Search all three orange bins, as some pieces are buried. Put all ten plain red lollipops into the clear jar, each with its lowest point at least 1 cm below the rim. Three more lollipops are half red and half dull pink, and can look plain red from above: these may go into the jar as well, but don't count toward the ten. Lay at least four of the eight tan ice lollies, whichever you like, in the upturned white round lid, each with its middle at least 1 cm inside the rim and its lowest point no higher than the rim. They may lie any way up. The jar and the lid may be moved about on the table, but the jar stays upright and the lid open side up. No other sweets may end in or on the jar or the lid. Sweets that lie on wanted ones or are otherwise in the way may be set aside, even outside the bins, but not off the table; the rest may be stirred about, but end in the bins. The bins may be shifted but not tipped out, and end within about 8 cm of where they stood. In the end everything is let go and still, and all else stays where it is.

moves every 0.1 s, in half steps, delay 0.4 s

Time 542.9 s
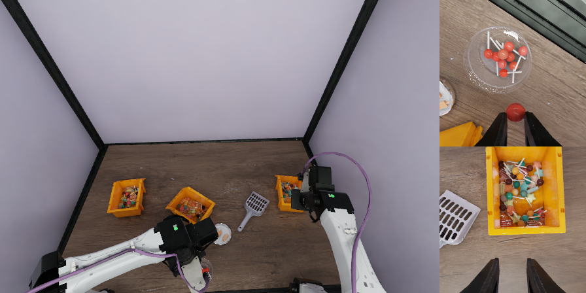C549 R575677338506588547599499489021 L482690285506600498417504444013

L519512513506494500500
L517514511506496500500
L518514509506496500500
L517514511506496500500
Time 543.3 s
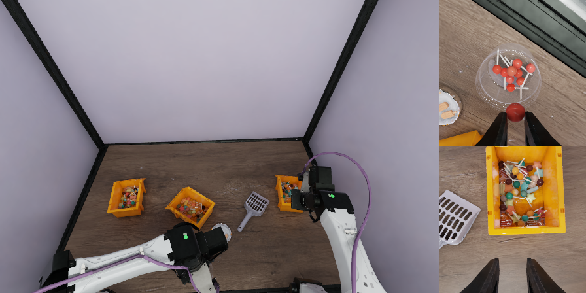C549 R575677338506588547599499489021 L485690284506600499420504440013

L517514511506498502500
L515514511506498502500
L517514511506498502500
L517514511506498500500
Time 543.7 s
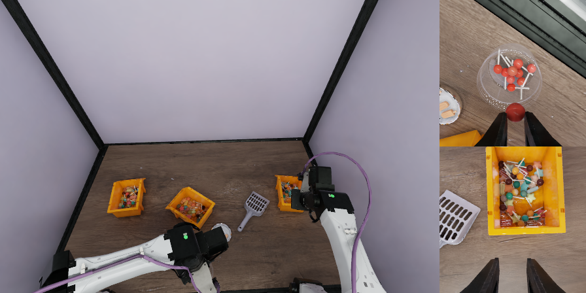C549 R575677338506588547599499489021 L485690284506600499420504440013

L517514511506498500500
L517516511506498500500
L517516511506498502500
L515516511506498502500
L516516509506498502500
L516514509
L517514511
L518514509
L517514511
L517514511
L518514509
L518514509
L517516511
L518514509
L520522509
L522528509
L524550509
L524572507
L518596507
L514608505504496504500
L514594507
L518574509506498500500
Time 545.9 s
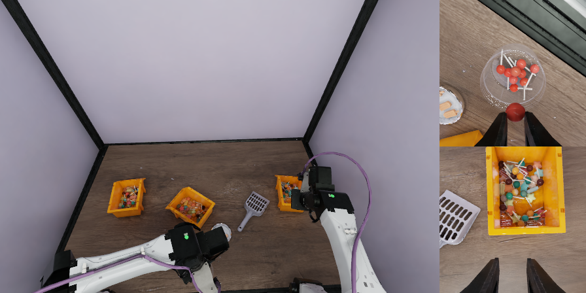C549 R575677338506588547599499489021 L486692284508600500420506440013

L520550509506498498500
L516538507
L508532504504498502514
L504532502504498504512
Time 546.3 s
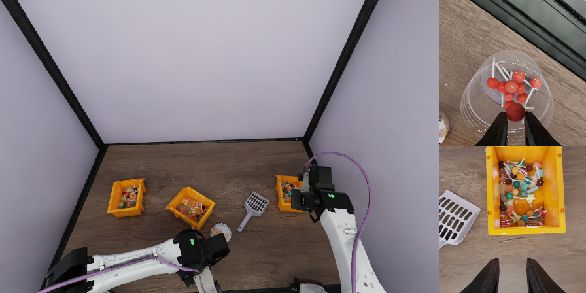C549 R575677338506588547599499489021 L486703284505600499421504439013

L502532500504498506509
L500532500502498506500
L498530500502498506500
L498530500502498506500
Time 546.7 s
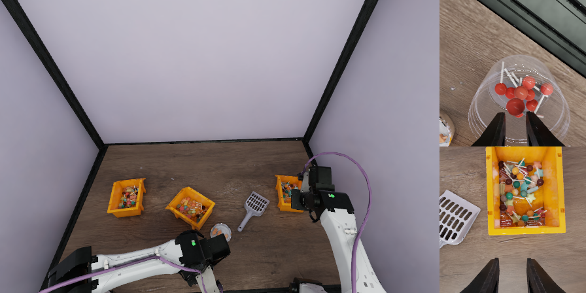C549 R575677338506588547599499489021 L488704285508600500421507440026

L498530500502498506500
L498530500502498506500
L498530500502498506500
L500528500502498506500
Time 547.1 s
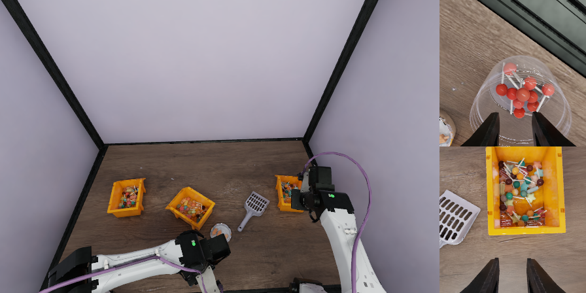C549 R575677338506588547599499489021 L488704285508600501421507440025

L502518502
L504506502
L502500504
hold
L500486502
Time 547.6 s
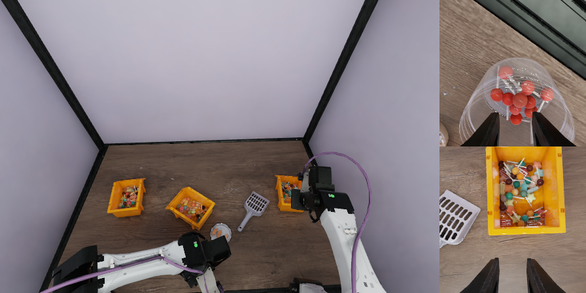C549 R575677338506588547599499489021 L487708284505600500421504439025

L500470502
L500436502
L504402502
L500384508504498496500
L487384511502496498500
L448414529500484498495
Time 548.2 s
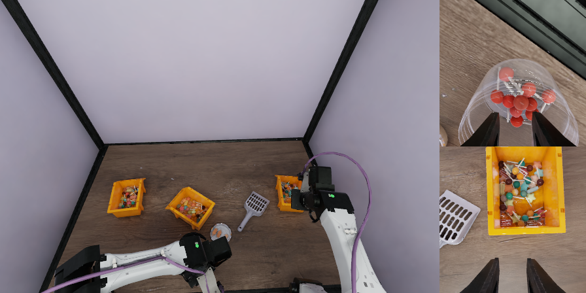C549 R575677338506588547599499489021 L487707284504600500421504439025

L421440550498474498495
L385462584496456496494
L364476599494448494494
L356486602492444492494
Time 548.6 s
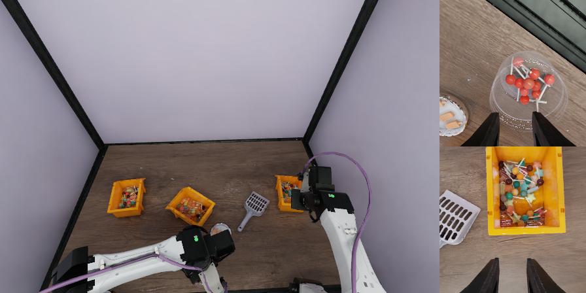C549 R575677338506588547599499489021 L490695286507600501421506439025

L358490602491444489495
L362490601491444487500
L366490601489446485500
L368492601489450485500
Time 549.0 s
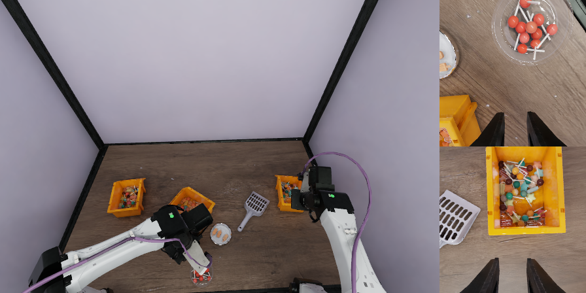C549 R575677338506588547599499489021 L470690303508600503444507418015

L374492603489452483500
L380488612491458483500
L380486614493462484500
L378484613493468484500
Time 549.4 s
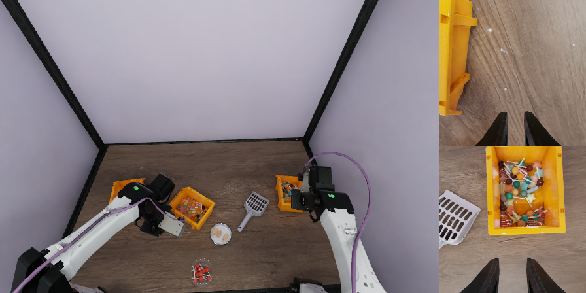C549 R575677338506588547599499489021 L446691320511599502477505403013

L378486611493472484500
L382486604493476484500
L387486596493480484500
L412488569493488486500
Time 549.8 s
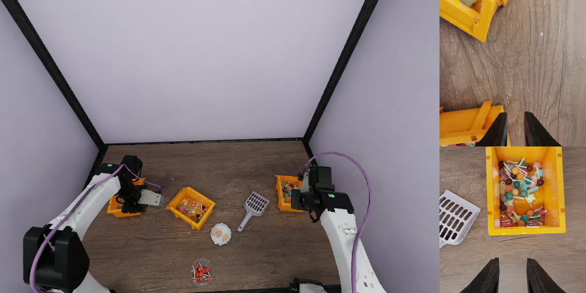C549 R575677338506588547599499489021 L425691340515599502505501400013

L435490547493494486500
L473506511491500487500
L498518496491504489500
L513542487491504489500
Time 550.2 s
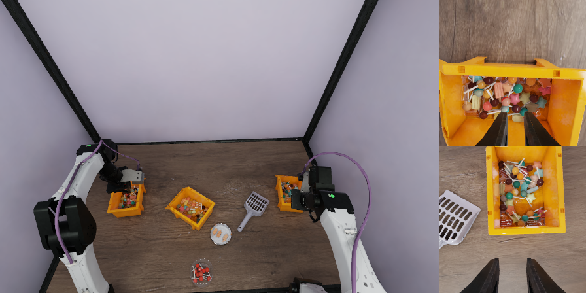C549 R575677338506588547599499489021 L404692359519598504521500402013

L517562487492504492500
L519578491492504492500
L518576501496504494500
L513554511502502494500
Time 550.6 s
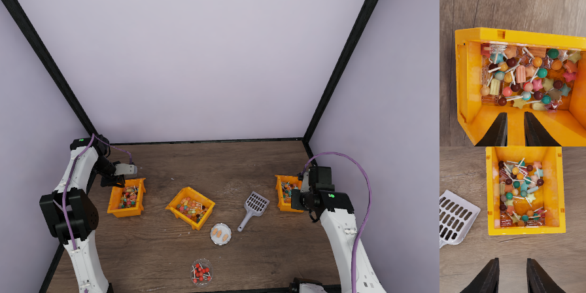C549 R575677338506588547599499489021 L400695362521598501523496403013

L513542513502502494500
L512522509502502494500
L510510509502500494500
L512504503
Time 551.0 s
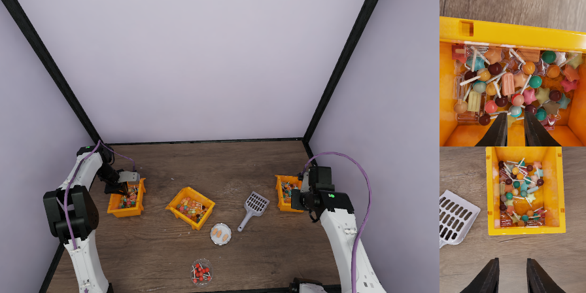C549 R575677338506588547599499489021 L401706359523597495522490403013

L512502501500500494500
L512502499498500494500
L512500499498500494500
L512500499498502494500
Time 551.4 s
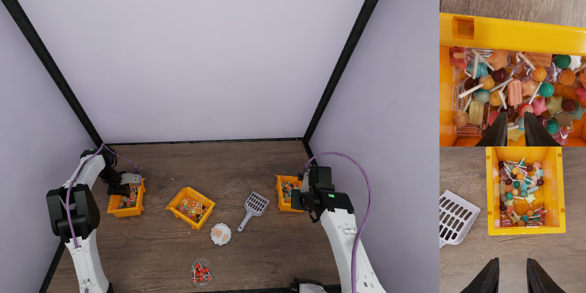C549 R575677338506588547599499489021 L401709360522597497522492403013

L512500499498502494500
L512500499498502494500
L512500497498500494500
L512500499498500494500
L510498499
L508498496
L508498498
L508498498
